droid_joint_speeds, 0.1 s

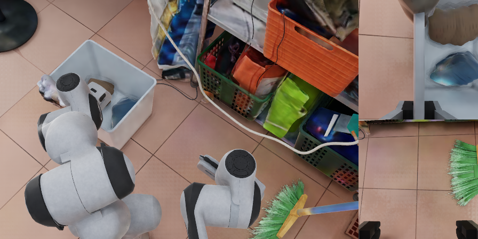R joints 16 -31 32 -151 20 131 77, 271 62 331, 12 9 -99, 4 -100 -9, 78. L joints 44 -18 16 -160 1 145 10, 205 570 222, 9 0 -100, 99 5 9, 9. Camera -110 -65 1457, 36 29 -88, 62 -78 0

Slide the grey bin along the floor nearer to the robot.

[0.00, 0.00, 0.00, 0.00, 0.00, 0.00, 0.00, 0.00, 0.02, -0.16, -0.06, -0.14, 0.04, -0.03, -0.08, 1.00]
